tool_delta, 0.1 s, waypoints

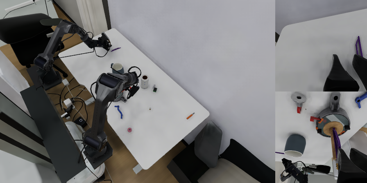R -116 934 644, -42 84 34, -60 2 -80, 15. L -242 1045 1176, 56 58 59, 60 22 -77, 30. Camera 1095, 0 84 55, 100 0 0

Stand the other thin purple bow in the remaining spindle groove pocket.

R499499500500500501501 L494534495474522486499
